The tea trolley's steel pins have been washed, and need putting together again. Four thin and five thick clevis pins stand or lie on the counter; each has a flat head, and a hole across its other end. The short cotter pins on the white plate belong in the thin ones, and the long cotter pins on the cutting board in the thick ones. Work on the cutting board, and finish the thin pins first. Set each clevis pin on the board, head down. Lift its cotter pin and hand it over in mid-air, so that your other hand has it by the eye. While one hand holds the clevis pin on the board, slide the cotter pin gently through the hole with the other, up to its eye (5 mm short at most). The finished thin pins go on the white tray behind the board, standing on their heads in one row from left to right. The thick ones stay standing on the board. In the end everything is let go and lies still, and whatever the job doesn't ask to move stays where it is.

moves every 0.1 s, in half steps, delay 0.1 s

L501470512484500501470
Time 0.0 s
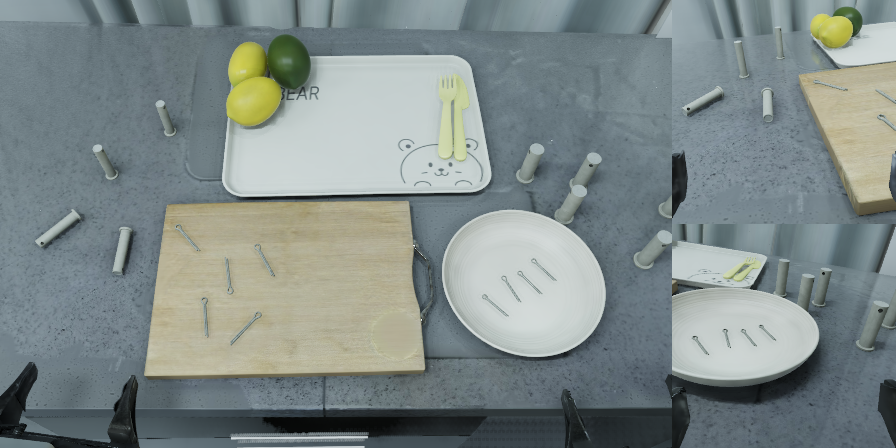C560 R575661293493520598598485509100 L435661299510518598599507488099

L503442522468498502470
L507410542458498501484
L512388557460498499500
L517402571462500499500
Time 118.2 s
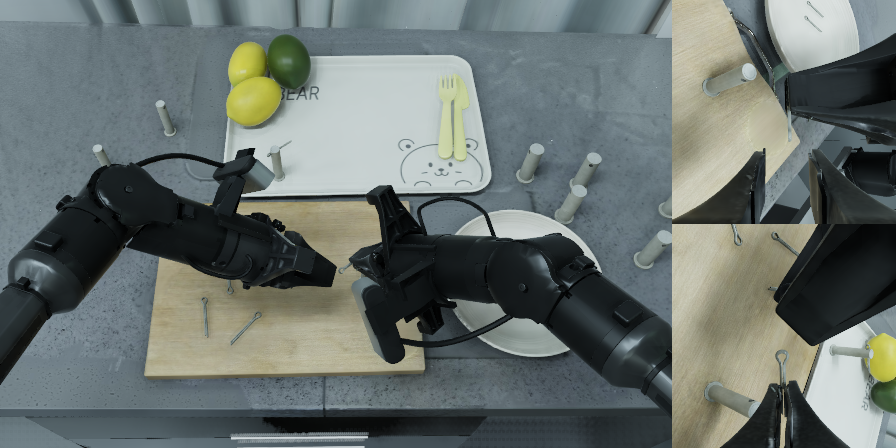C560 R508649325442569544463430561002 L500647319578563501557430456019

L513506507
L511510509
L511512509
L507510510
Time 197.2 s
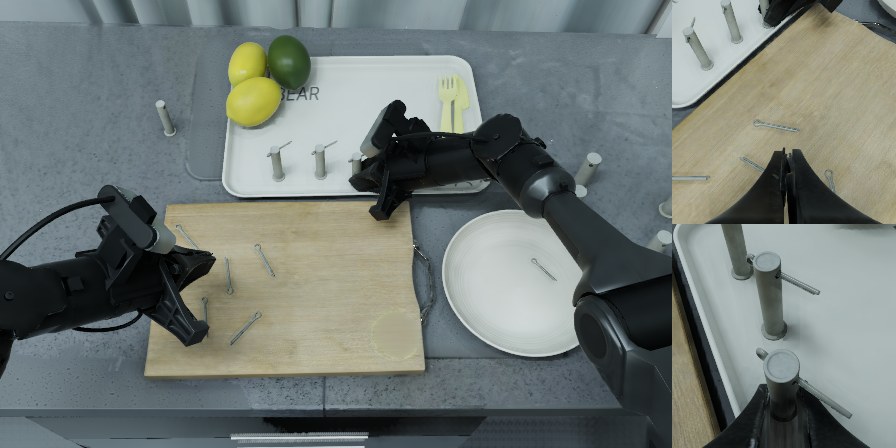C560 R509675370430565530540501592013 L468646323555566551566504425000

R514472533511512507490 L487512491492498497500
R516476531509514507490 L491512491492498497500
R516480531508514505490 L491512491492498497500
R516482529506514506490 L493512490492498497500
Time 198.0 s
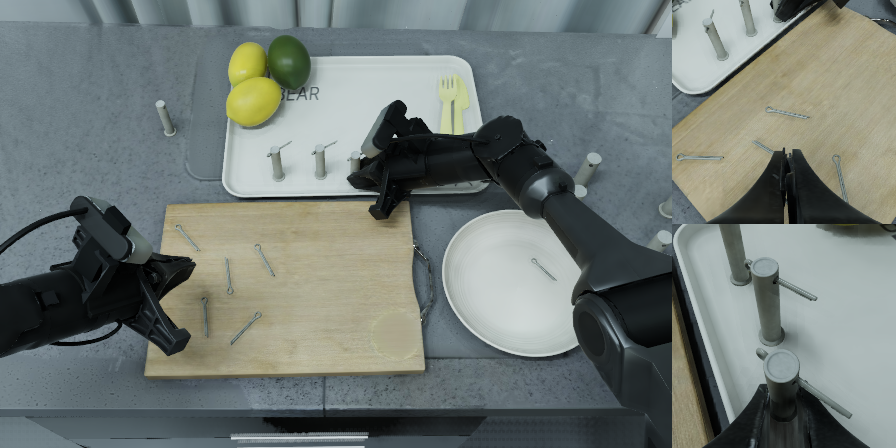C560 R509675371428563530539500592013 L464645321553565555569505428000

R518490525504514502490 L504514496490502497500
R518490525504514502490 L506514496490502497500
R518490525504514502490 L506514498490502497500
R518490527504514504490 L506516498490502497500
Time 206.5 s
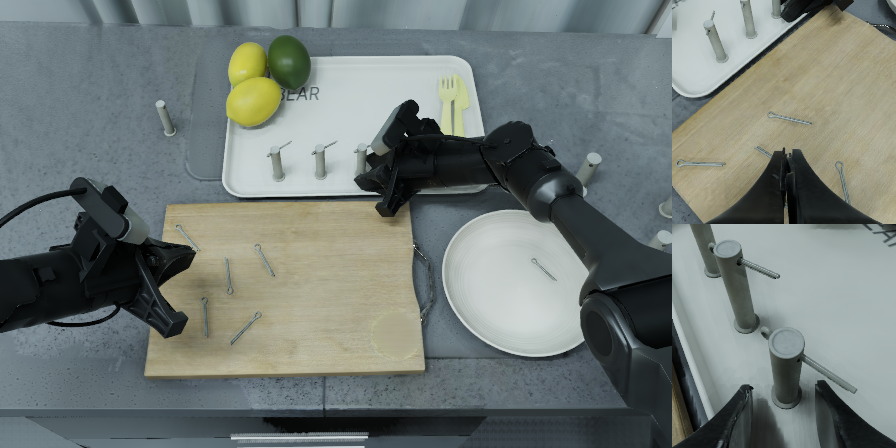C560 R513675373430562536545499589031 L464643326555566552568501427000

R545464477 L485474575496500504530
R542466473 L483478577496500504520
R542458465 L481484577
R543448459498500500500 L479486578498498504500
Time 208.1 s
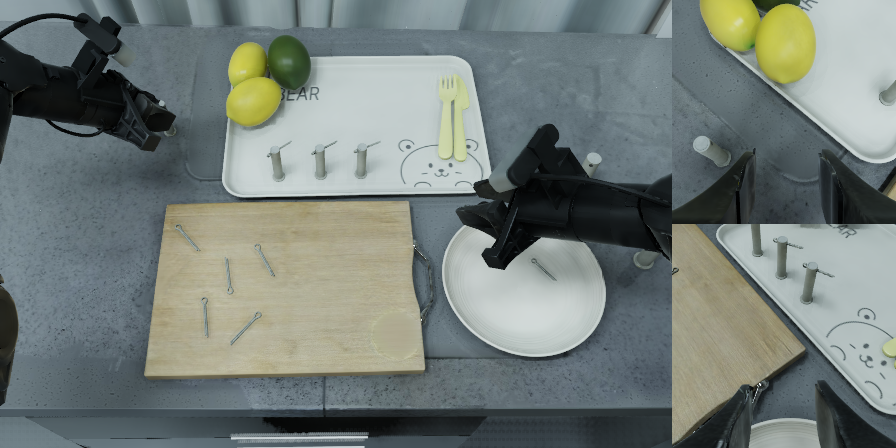C560 R540646339439563548560496580031 L448652380550574545568499426029

R527514448490512497500 L476488530506500504500
R523518456490510499500 L479482521506500504500
R522522462490510499500 L483476517508500505500
R520524473490510499500 L487470513508500505500
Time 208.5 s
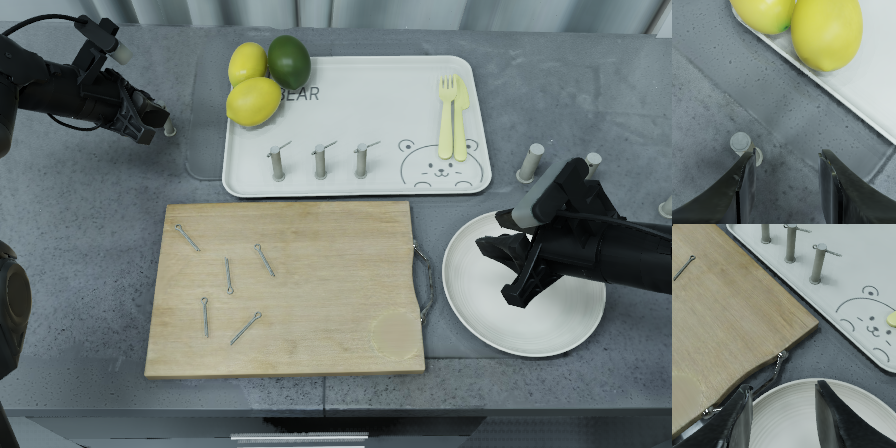C560 R544644329442564551564496577031 L443659387549575543568498427029

R519526477490508499500 L487470509508500505500
R517526483490508499500 L488466507510500503500
R515528485488508499500 L490462505510500503500
R513528489488508499500 L492458505510500503500
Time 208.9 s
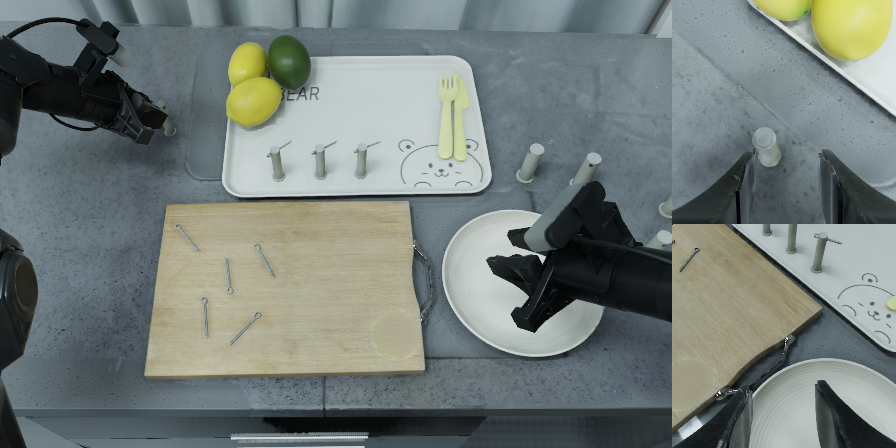C560 R546644323444564553566496575031 L441664390548577542568497427029

R513528491488506499500 L494454504510500503500
R514528493490506499500 L494454502510500503500
R512528497490506499500 L496450498510500503500
R512528497490506499500 L496450496510500503500
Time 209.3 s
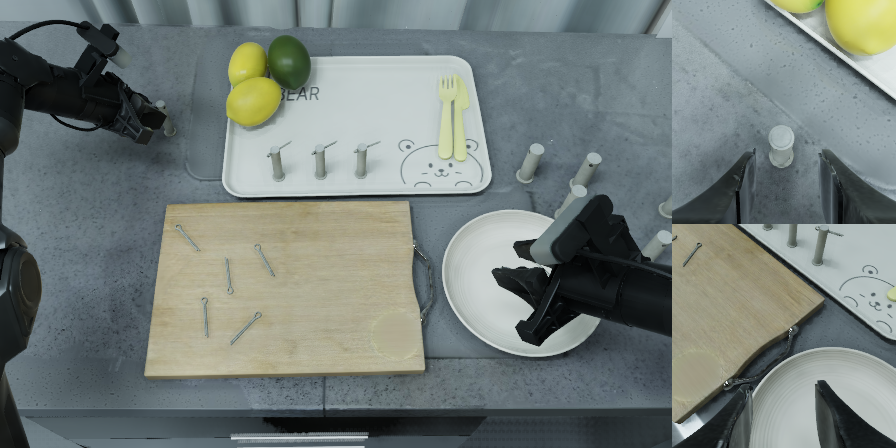C560 R547644320445564553567496574031 L440666392548577542568497427029

R512528497490506499500 L498452498510502503500
R512528503490506499500 L498448496512502505500
R511528507490504499500 L500446494512502503500
R509528511490504499500 L500442494512500503500
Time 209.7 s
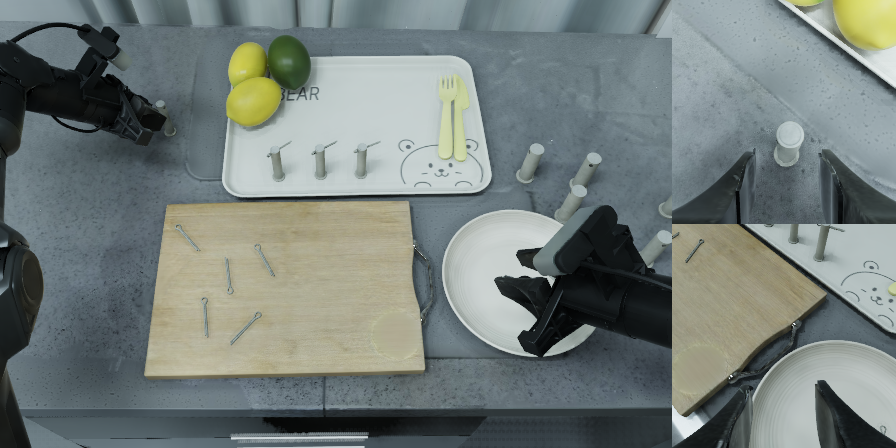C560 R547644318446564554568496573031 L440668393549577542568497427029

R509526511490504499500 L500442494512500503500
R509526511490504499500 L502442494512500503500
R509526511490504499500 L501442492512500503500
R507524512490504499500 L502444494510500503500
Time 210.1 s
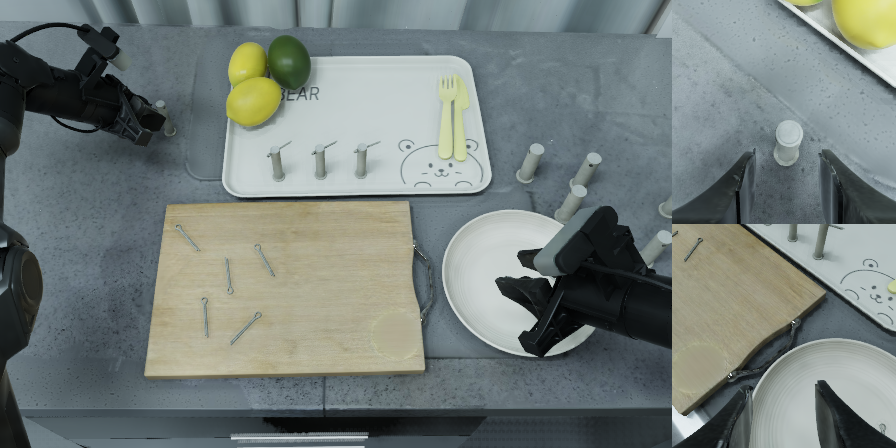C560 R547645318446565554568496573031 L440667392548577542568497427029

R505518510492502499500 L500454498510500503500
R504508506 L500472500506500502500
R502500504 L500488500
R500496502 L498496502
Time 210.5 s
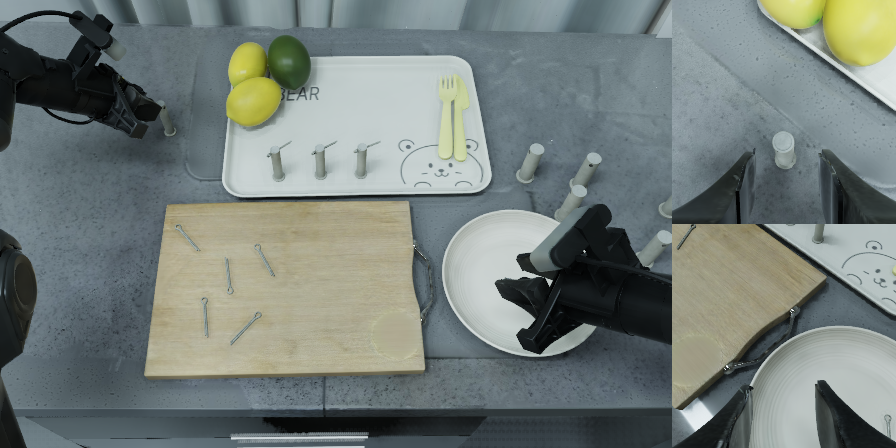C560 R548648319447568551569499572031 L440661392548575545568501427029

R500496502
R500496502
R500496502
hold
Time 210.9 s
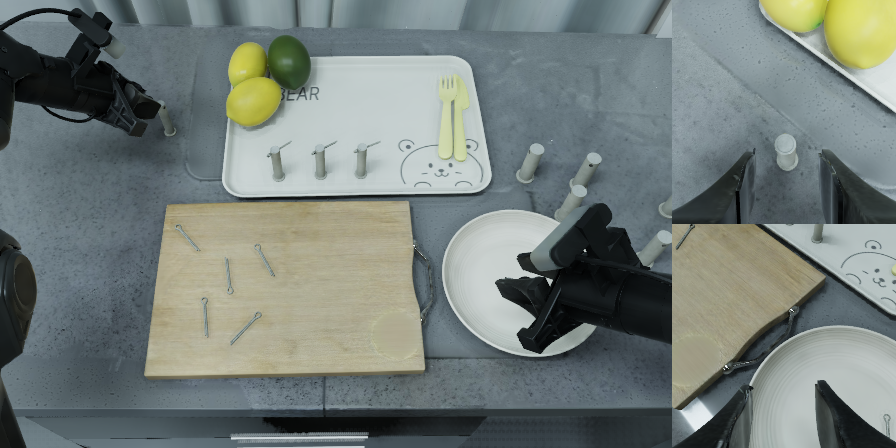C560 R548648319447568551569499572031 L440660392548575546568502427029

hold
hold
L500504498
L502504498
L502504498
L502504500
L500504500
L502504498
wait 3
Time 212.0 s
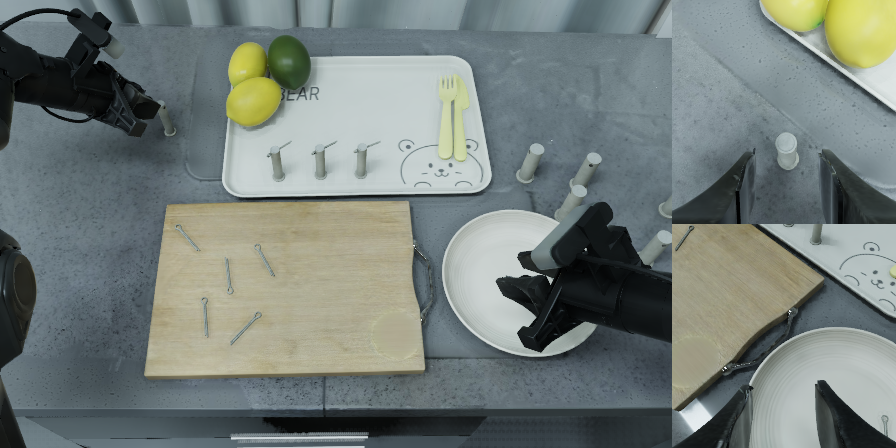C560 R548647319447568552569499572031 L440660392548575546568502427029

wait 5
L505516508
L509530513
L509532515
L511534515
L515528513
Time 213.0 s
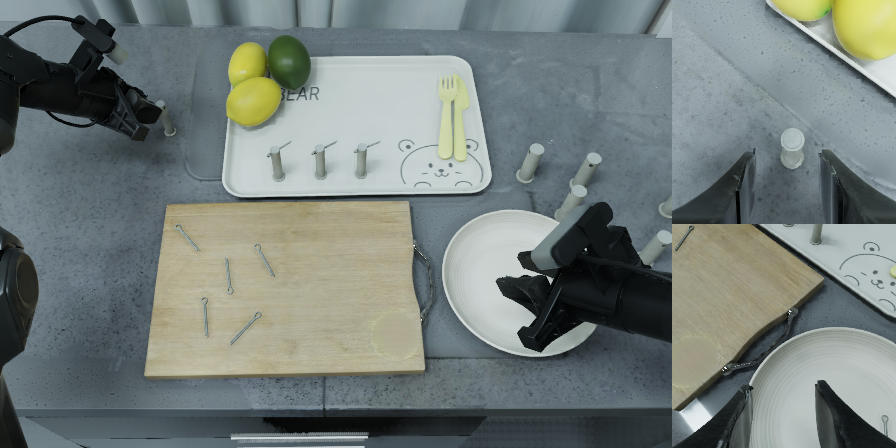C560 R548647319447568552569499572031 L439664393547576545568501427029

L515524513
L513520511502498498500
L513518509
L513516509
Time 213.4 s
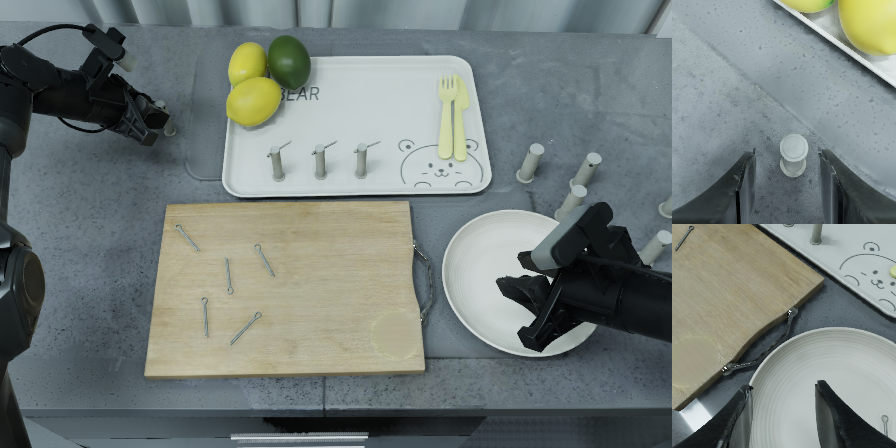C560 R548647319447568552569499572031 L440668394547576545569501427029

L511510507
L511510507
L511512507
L511510507
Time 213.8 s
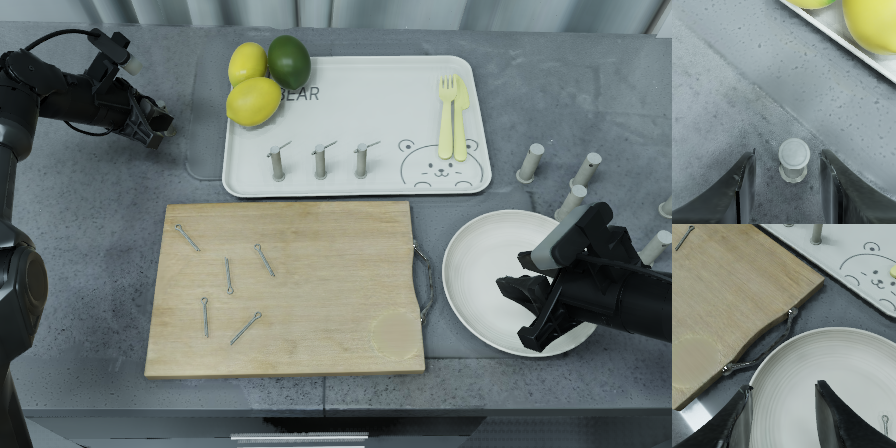C560 R548647319447568552569499572031 L441670395547576546569501428029

L508506505
L508502503
L506500504
L506498504
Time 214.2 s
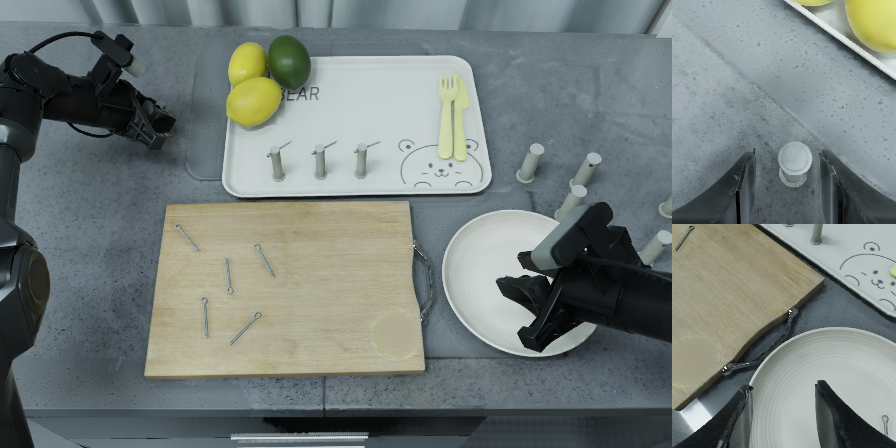C560 R548647319447568552569499572031 L442672395547576546569501428029

L506498504
L506498504
L504498502
hold
hold
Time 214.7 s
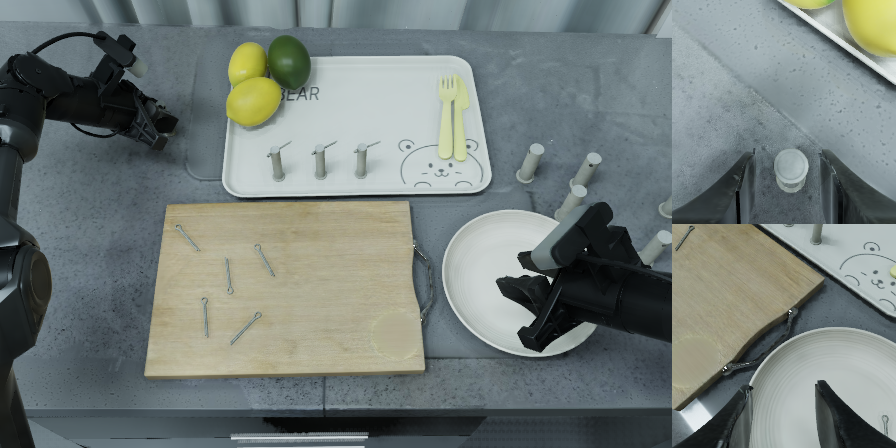C560 R548647319447568552569499572031 L443672396547575546569501428029

hold
hold
L500498500500500502471
L500498500500500502471
L500498500500500500485
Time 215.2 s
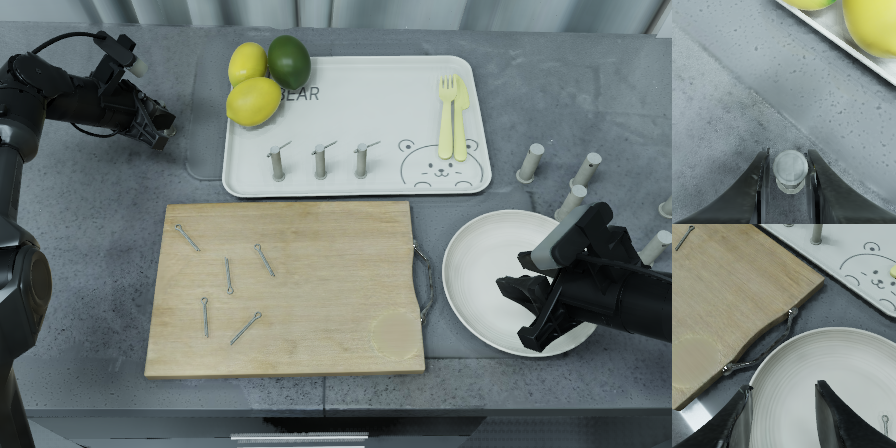C560 R548647319447568552569499572031 L443672396547575546569501428014

L498498500500500500488
L498498500500500502488
L498498500500500502488
L501472482
L505446462498500500490
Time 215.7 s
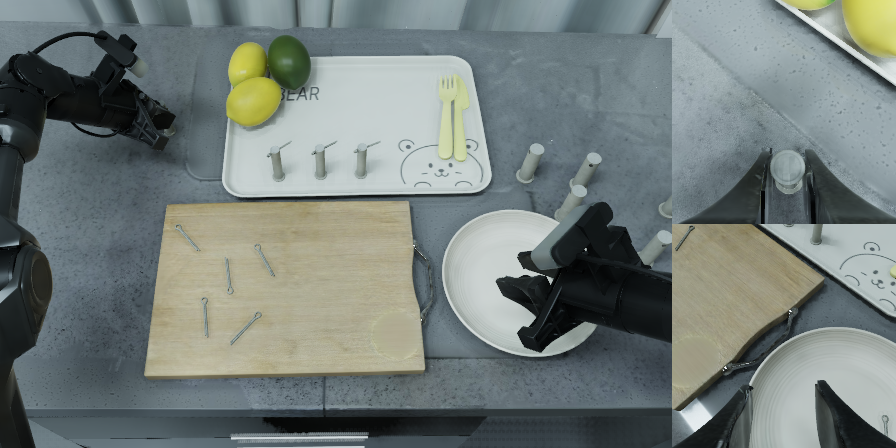C560 R548647319447568552569499572031 L443672396547576546569502427012

L524440442492498501490
L540444431486496501490
L551460426482494501490
L538480445484496501490
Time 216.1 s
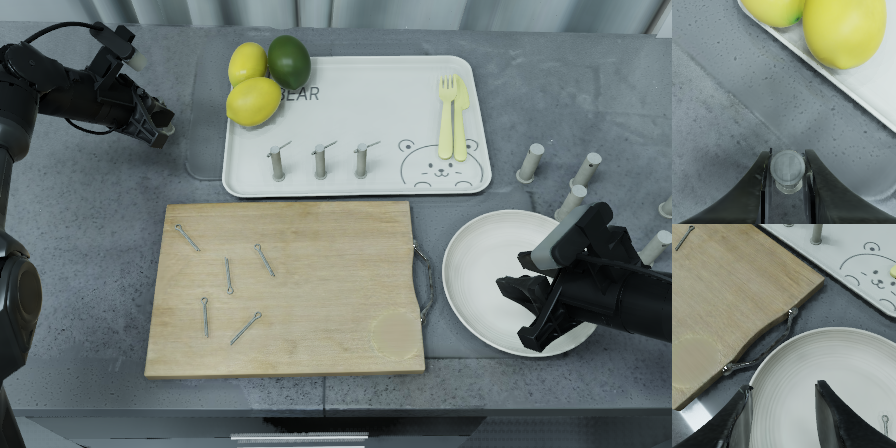C560 R548647319447568552569499572031 L446662388545577544570501428012

L543492449484492503490
L549498447480490505490
L556500440476486508490
L543500457484490505490
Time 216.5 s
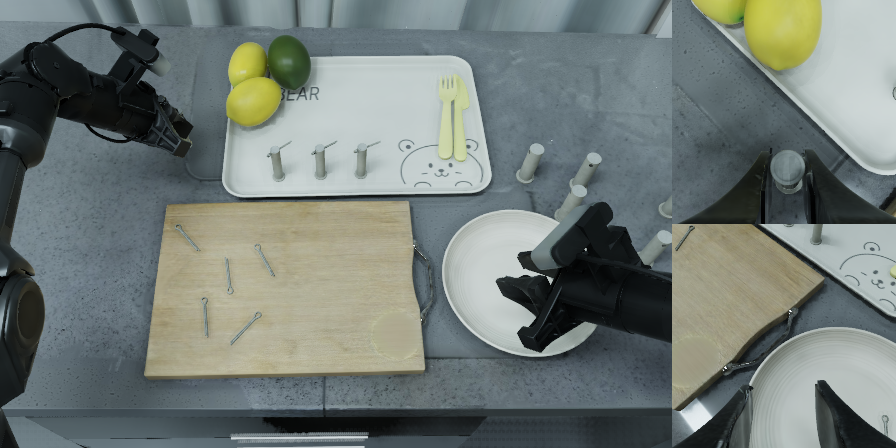C560 R548647319447568552569499572031 L454659379542582539572496431012

L545504455482488507490
L549510453481484509490
L555512446479478513490
L543512459485484511490
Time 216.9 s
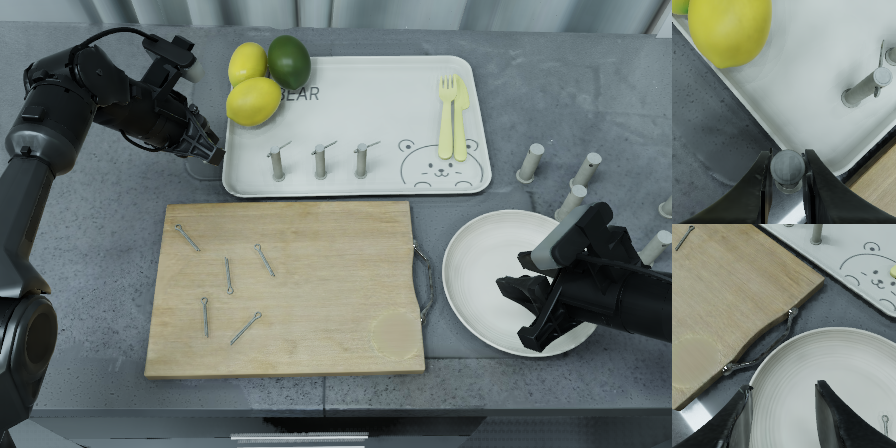C560 R548647319447568552569499572031 L464658372537586535576493436012

L541510459487482511490
L545512457487478515490
L549512453487470517490
L561510450491468519490
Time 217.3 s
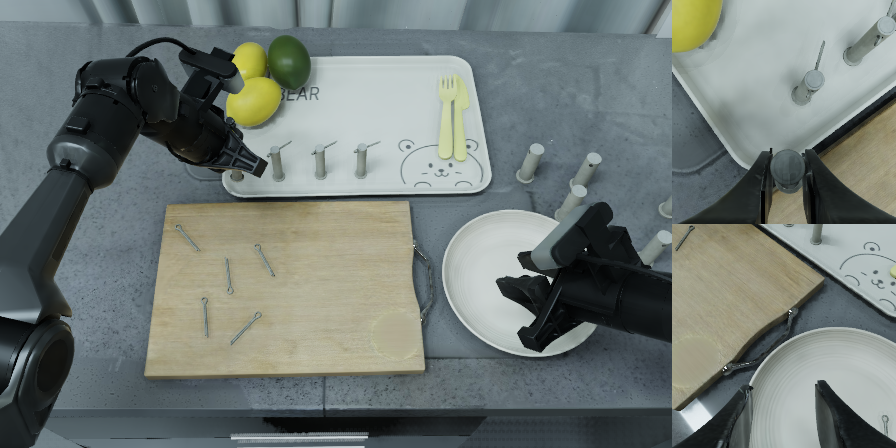C560 R548647319447568552569499572031 L473657365530590532583493444012

L559508452495464518490
L548508461499466518490
L546506463503464516490
L546504465509462515490
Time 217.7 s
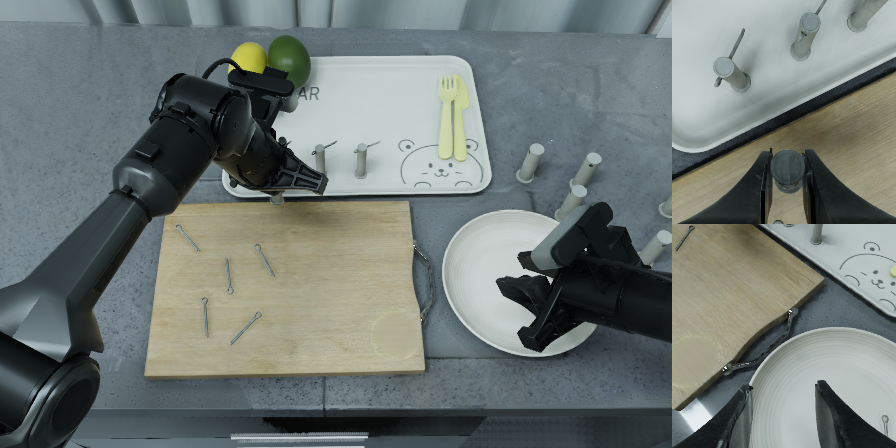C560 R548647319447568552569499572031 L486657356519593533591496459012

L536504474511466515490
L538500473517466513490
L540498473521464511490
L529498482519470511490
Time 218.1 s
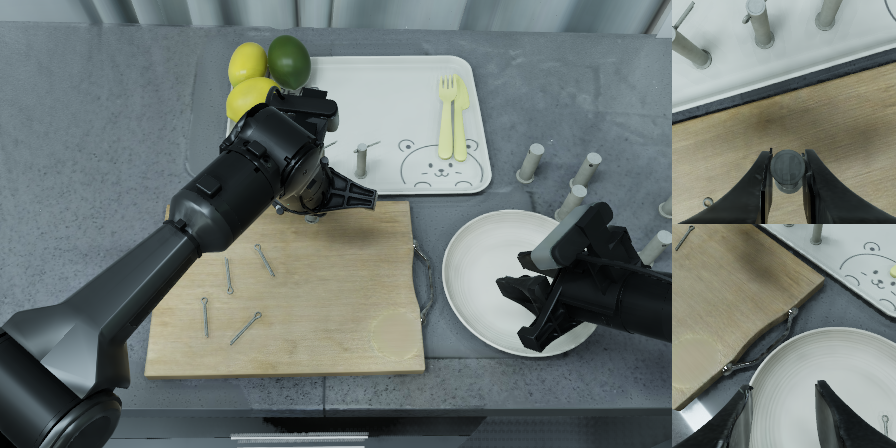C560 R548647319447568552569499572031 L497656348510592539597500476012

L533496482525468508490
L535496480528466506490
L521498489526472506490
L527504482528472504490
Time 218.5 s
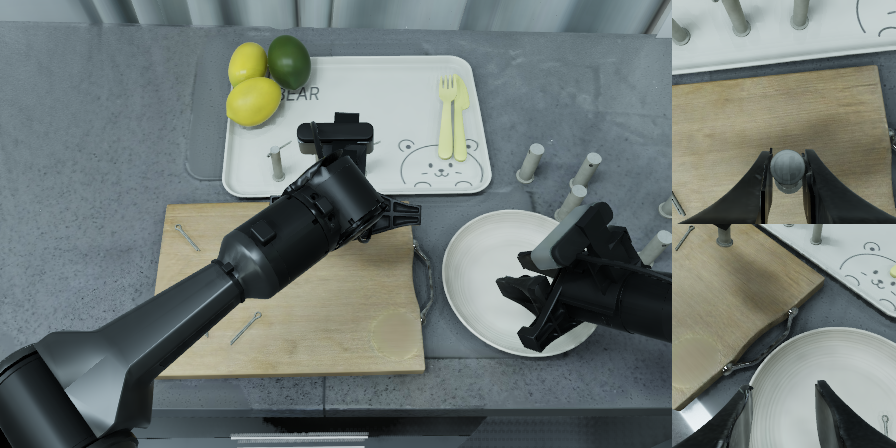C560 R548647319447568552569499572031 L506655341505588548600499492012

L527508480530472504490
L517504491528476506490
L511514491527478508490
L500524494525480510490
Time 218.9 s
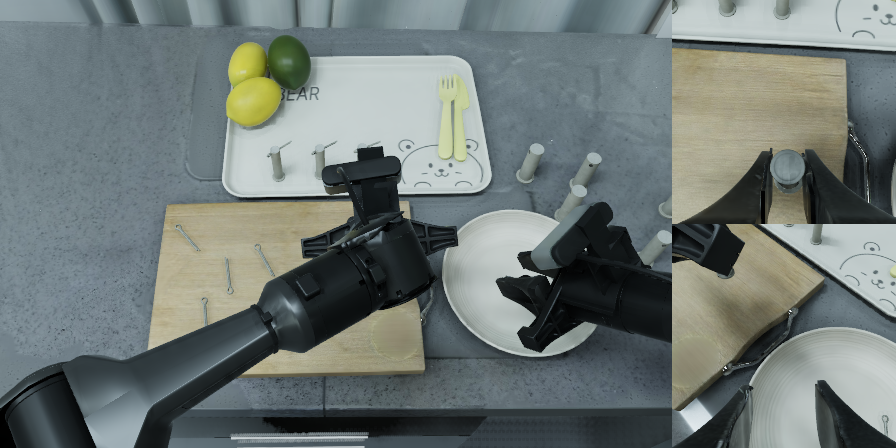C560 R548647319447568552569499572031 L514655334502583556600493506012

L492528501523482513490
L484528505519486515490
L479526511517490517490
L475524516517494519490
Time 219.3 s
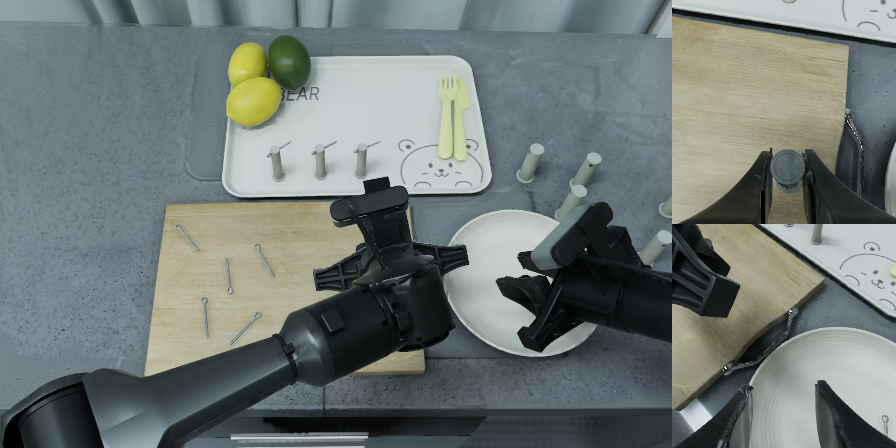C560 R548647319447568552569499572031 L515658330498581559599491515012

L475522518517496521490
L475518520515498521490
L477516522515498519490
L479518523515500519490
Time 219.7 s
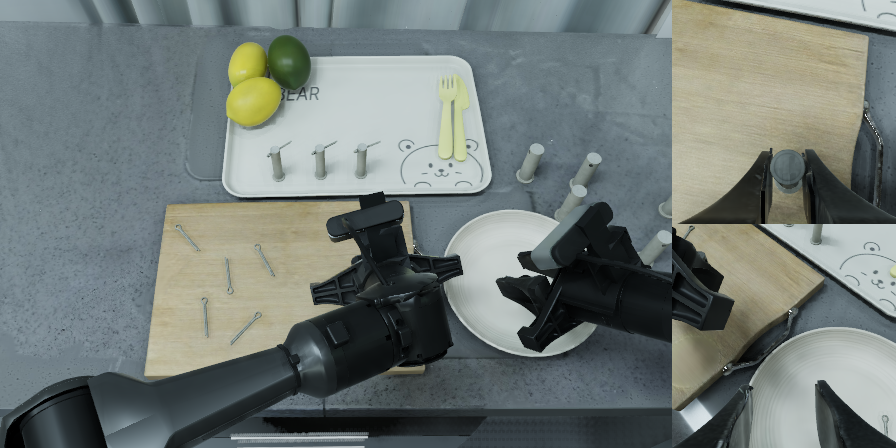C560 R548647319447568552569499572031 L513662329495580560598493518012

L481520523515502519490
L484514525515502519490
L486510525513502519490
L486506525513502517490
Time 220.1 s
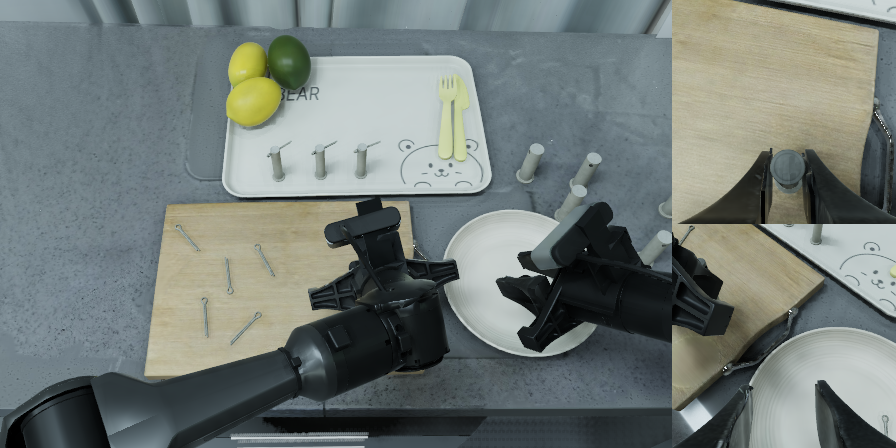C560 R548647319447568552569499572031 L513664328494580560598493519012

L486504525515502517490
L486502525515502517490
L484502525515502517490
L485500523513504515490
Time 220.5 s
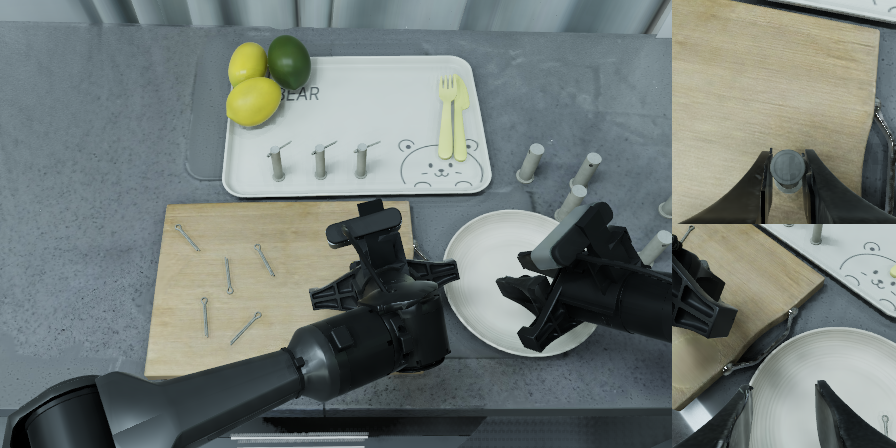C560 R548647319447568552569499572031 L513665329493579560598494519012

L489496519511504511490
L493494514509502507490
L495494508506502506490
L496496504
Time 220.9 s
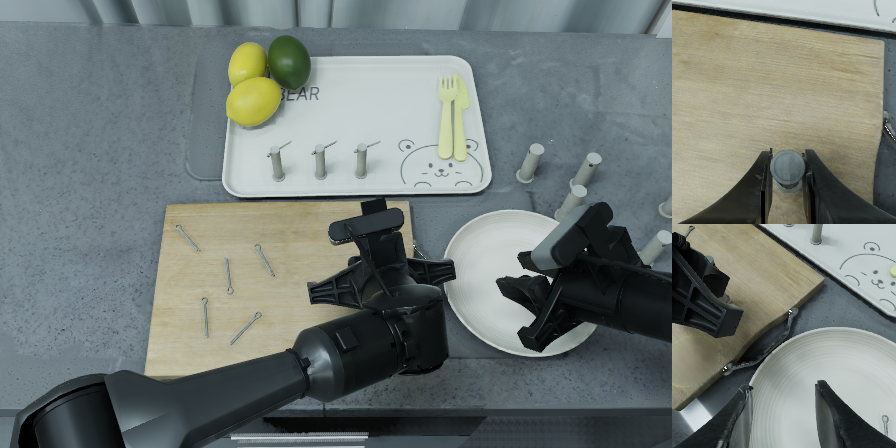C560 R548647319447568552569499572031 L512665331491576564599498517012

hold
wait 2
L498504500
L498508500
L498512500
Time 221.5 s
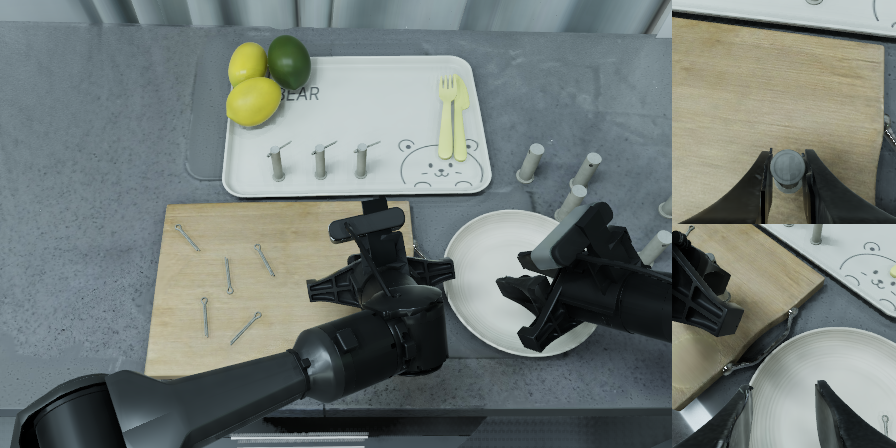C560 R548647319447568552569499572031 L511665332490575565599499516012

L500512500
L502514500
L504514502
L504510502
